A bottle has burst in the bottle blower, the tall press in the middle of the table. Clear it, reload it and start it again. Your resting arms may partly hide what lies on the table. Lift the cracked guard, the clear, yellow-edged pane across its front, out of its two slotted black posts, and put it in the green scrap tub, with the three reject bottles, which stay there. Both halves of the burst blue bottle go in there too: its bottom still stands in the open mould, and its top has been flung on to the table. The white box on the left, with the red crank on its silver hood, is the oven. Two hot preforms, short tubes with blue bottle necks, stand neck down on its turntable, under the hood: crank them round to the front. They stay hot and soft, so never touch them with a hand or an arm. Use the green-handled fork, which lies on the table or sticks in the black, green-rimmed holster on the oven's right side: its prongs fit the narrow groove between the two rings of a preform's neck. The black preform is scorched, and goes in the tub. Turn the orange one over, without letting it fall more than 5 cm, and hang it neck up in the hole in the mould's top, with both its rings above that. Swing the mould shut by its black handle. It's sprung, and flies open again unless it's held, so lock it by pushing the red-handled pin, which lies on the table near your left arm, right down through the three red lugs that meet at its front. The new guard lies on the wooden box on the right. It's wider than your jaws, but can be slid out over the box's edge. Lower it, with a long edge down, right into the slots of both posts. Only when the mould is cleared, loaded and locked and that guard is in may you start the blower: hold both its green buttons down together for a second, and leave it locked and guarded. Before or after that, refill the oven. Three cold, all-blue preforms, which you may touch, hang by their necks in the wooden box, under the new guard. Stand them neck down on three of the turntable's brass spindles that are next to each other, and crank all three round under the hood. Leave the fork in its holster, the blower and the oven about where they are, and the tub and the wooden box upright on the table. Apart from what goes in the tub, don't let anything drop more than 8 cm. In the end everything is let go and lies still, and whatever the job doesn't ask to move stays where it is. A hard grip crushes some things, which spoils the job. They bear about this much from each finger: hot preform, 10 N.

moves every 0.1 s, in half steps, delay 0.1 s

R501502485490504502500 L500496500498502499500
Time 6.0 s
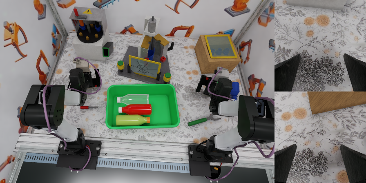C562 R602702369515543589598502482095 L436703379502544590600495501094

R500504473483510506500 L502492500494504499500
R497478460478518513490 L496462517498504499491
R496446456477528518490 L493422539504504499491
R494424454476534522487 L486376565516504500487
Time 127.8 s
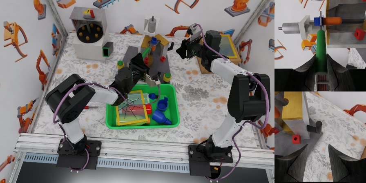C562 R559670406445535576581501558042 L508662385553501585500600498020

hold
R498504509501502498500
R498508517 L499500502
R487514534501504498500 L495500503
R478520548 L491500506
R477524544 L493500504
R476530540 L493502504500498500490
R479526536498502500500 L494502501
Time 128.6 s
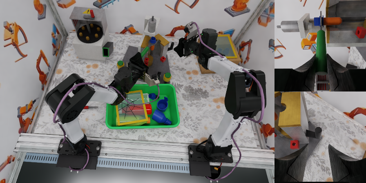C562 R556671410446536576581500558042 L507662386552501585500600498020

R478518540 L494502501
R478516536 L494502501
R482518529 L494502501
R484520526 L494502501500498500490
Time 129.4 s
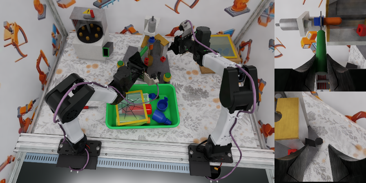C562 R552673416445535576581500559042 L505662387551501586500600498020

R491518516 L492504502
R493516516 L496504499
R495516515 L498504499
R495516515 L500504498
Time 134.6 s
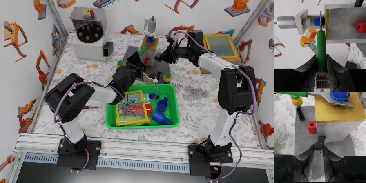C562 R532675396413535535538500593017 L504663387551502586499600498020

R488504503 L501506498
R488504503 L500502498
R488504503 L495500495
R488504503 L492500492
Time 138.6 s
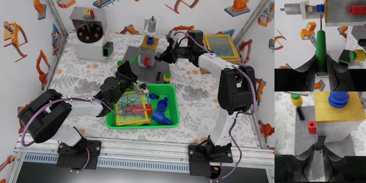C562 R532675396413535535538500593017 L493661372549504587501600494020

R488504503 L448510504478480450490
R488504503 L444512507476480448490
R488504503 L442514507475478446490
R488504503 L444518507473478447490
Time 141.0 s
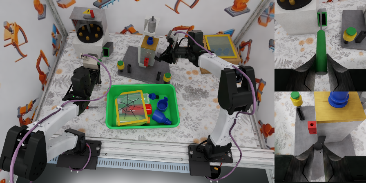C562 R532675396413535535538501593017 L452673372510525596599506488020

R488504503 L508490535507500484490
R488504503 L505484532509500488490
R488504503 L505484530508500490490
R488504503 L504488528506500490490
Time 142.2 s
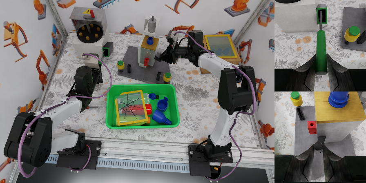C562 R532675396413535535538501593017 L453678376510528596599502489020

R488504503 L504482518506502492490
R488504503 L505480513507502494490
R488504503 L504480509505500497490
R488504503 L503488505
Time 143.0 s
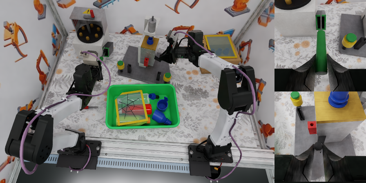C562 R532675396413535535538501593017 L453675378512524596599499488020

R488504503 L500506498
R488504503 L500506498
R488504503 L498504499
R488504503 L498504499
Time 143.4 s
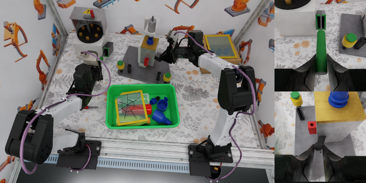C562 R532675396413535535538501593017 L453676378512524596599499488020

R488504503 L498504499
R488504503 L498504499
R488504503 L498508499
R488504503 L498512500
R488504503 L499518502495500503490
R488504503 L497520507495500503490
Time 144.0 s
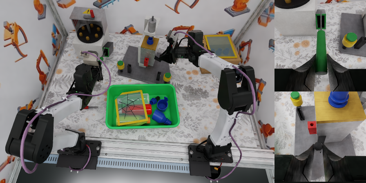C562 R532675396413535535538501593017 L453677378512525596599499488020

R488504503 L497518507494498501490
R488504503 L500516508494500501490
R488504503 L500512508
R488504503 L500512508497500503490
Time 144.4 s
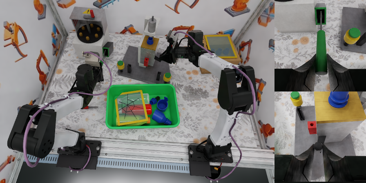C562 R532675396413535535538501593017 L454681379511529595599499488020

R488504503 L499512504
R488504503 L499514502494500501490
R488504503 L498512500
R488504503 L498512500
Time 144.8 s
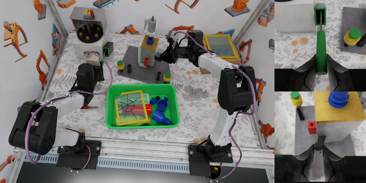C562 R532675396413535535538501593017 L454681380511530595599499488020

R488504503 L497514507495500503490
R488504503 L498514511495500503490
R488504503 L498514509495500503490
R488504503 L497512507494500501490
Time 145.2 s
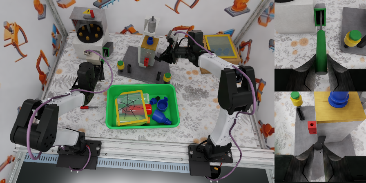C562 R532675396413535535538501593017 L454681382511530595599499488020

R488504503 L497510505
R488504503 L497510503
R488504503 L496510501
R488504503 L496510499
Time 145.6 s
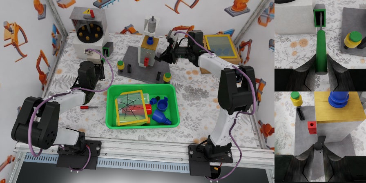C562 R532675396413535535538501593017 L455682383511531595599499488020

R488504503 L496510499
R488504503 L495510497
R488504503 L495508497
R488504503 L497508497
R488504503 L499508496
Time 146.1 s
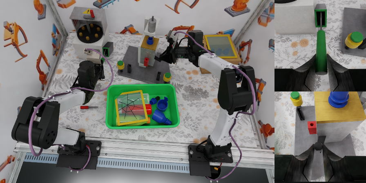C562 R532675396413535535538501593017 L454682383511531595599500489020

R488504503 L499508496
R488504503 L499508496
R488504503 L501508496
R488504503 L501508496
R488504503 L501508496
R488504503 L502520489488502503490
R488504503 L503530485478504503490
R488504503 L501530485468504505490
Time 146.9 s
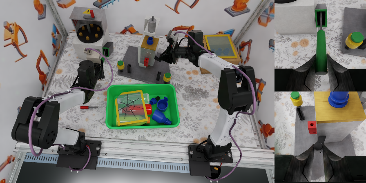C562 R532675396413535535538501593017 L454681383511532594599500489020

R488504503 L501530485460504505490
R488504503 L502520489458504504490
R488504503 L500514492460502503490
R488504503 L500510500466502504490
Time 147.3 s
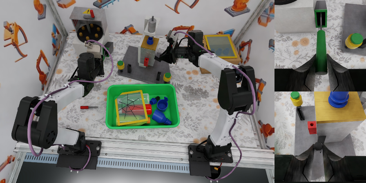C562 R532675396413535535538501593017 L454679385511542590599500488020

R488504503 L498506509472500504490
R488504503 L498506519481502508490
R488504503 L499502529491502512490
R488504503 L500504535500510525490
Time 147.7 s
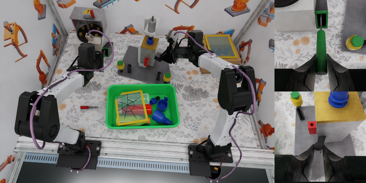C562 R532675396413535535538501593017 L454677389510553584599502488020

R488504503 L501504539508516533490
R488504503 L501506539509520541490
R488504503 L503506540511524547490
R488504503 L505506540511524547490
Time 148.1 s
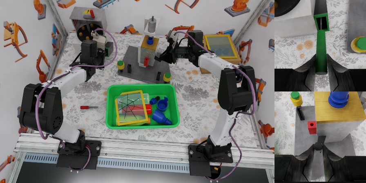C562 R532675396413535535538501593017 L453679393509554583597514480020

R488504503 L507504537512522542490
R488504503 L509498529511518530490
R488504503 L510496526511512520490
R488504503 L510496526509506512490
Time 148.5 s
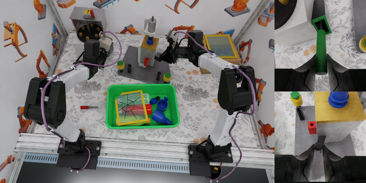C562 R532675396413535535538501593017 L453682397509555583591530470020

R488504503 L512496526508504508490
R488504503 L510498526508502506490
R488504503 L510498524509502504490
R488504503 L510496524509500504490
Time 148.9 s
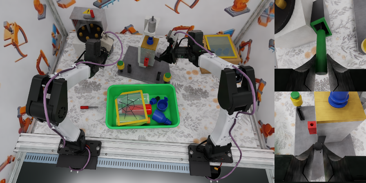C562 R532675396413535535538501593017 L453683399509555583589533468020

R488504503 L509498521507500503490
R488504503 L509500521507500503490
R488504503 L509498521507500503490
R488504503 L509500521507500503490
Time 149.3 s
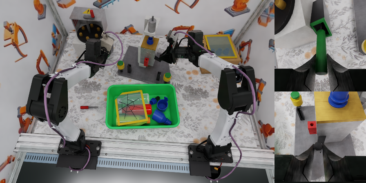C562 R532675396413535535538501593017 L453683399509555583589533468020

R488504503 L509500521507500503490
R488504503 L509500521507500503490
R488504503 L509500521507500503490
R488504503 L509500521507500503490
R488504503 L509500521507500503490
R488504503 L509500521507500503490
R488504503 L509500521507500503490
R488504503 L509500521509500502490
R488504503 L509500521509500502490
R488504503 L509500521509500502490
R488504503 L509500521509500502490
R488504503 L508496519509500502490
R488504503 L510494516509500502490
R488504503 L509490512511500502490
R488504503 L510488506511502502490
R488504503 L510488500511502502490
R488504503 L509488494511502502490
R488504503 L509488496511502502490
R488504503 L509488496511502502490
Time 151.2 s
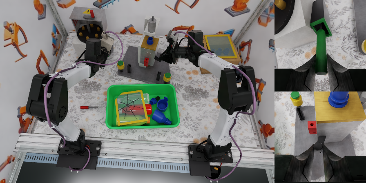C562 R532675396413535535538501593017 L453683399509556583589533468020

R488504503 L509490496509502502490
R488504503 L509492496509502502490
R488504503 L510494500509502502490
R488504503 L511496504507502503490
R488504503 L514498507507502503490
R488504503 L515500511507502503490
R488504503 L515502513507502503490
R488504503 L516504517507502503490
R488504503 L517502519507502503490
R488504503 L517500521507502503490
R488504503 L517500521507502503490
R488504503 L517500521507502503490
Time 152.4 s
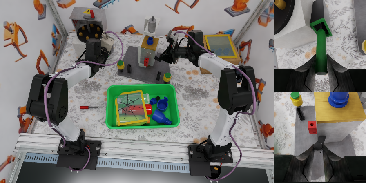C562 R532675396413535535538501593017 L453683399509556583589533468020

R488504503 L517500521507502503490
R488504503 L517500521509502502490
R488504503 L517500521509502502490
R488504503 L517500521509502502490
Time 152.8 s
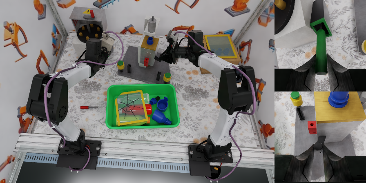C562 R532675396413535535538501593017 L453683399508556583589533468020

R488504503 L515500521509502502490
R488504503 L517500521508502500490
R488504503 L517500521508502500490
R488504503 L517500521508502500490
R488504503 L515500521508502500490
R488504503 L515500521508502500490
R488504503 L515500521509502502490
R488504503 L516502515505500497490
R488504503 L516502509503498493490
R488504503 L516500498498494484490
R488504503 L517498492497488476490
R488504503 L516498490495488477490
R488504503 L515494484493484469490
R488504503 L511488477493480463490
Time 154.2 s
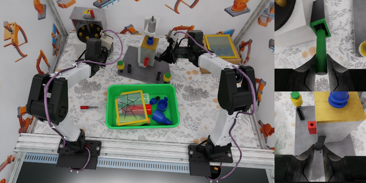C562 R532675396413535535538501593017 L454683399508556582593526473020

R488504503 L512484479494480464490
R488504503 L508482480497482470490
R488504503 L507484484499488478490
R488504503 L506486488499494486490
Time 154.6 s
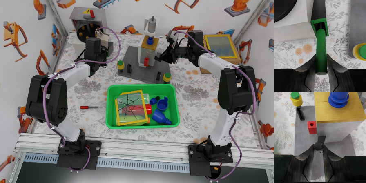C562 R532675396413535535538501593017 L455682398508557582597513481020

R488504503 L504488489500498492490
R488504503 L504488489501500494490
R488504503 L504488489
R488504503 L504486489
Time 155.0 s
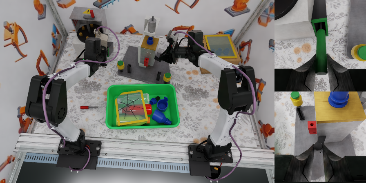C562 R532675396413535535538501593017 L455682397508557582598510483020

R488504503 L504488491
R488504503 L503492495
R488504503 L502496500
R488504503
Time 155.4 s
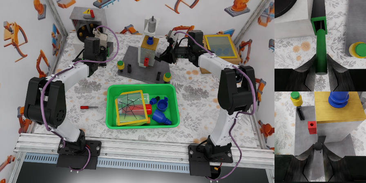C562 R532675396413535535538501593017 L455681396509557581598508483020

R488504503
R488504503
R488504503
R488504503 L501498504
R488504503 L501498504
R488504503 L501498504
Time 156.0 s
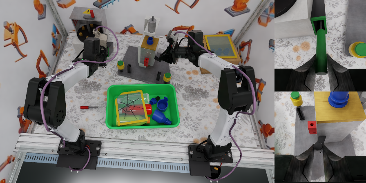C562 R532675396413535535538501593017 L456681396510557582598508483020

R488504503 L501498504
R488504503 L501498504
R488504503 L501500506
R488504503 L499504506
R488504503 L498506511500498500490
R488504503 L495506515
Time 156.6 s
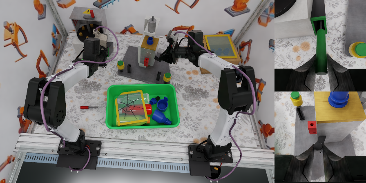C562 R532675396413535535538501593017 L456681396510557582598508483020

R488504503 L495506515
R488504503 L497506515
R488504503 L499508521
R488504503 L500510525498498500490
